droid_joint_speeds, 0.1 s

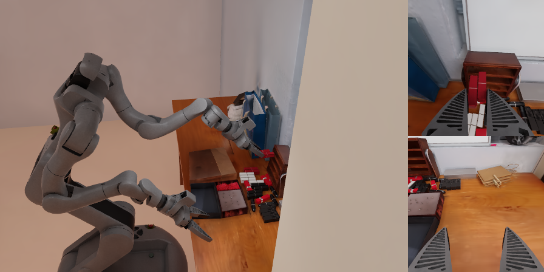R joints -88 0 0 -146 0 -60 -1, 425 -228 88, 74 0 -67, 0 -100 0, 119. L joints 24 -13 6 -97 -28 75 47, 712 129 193, 69 11 -71, 14 -99 -2, 40. Base. Camera 295 -1362 1328, 8 82 -56, 100 -10 0

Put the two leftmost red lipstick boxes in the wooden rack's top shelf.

[0.00, 0.00, 0.00, 0.00, 0.00, 0.00, 0.00, 0.01, -0.03, -0.01, 0.01, 0.08, 0.00, -0.05, 0.01, 0.71, 0.000, 0.000, 0.00]
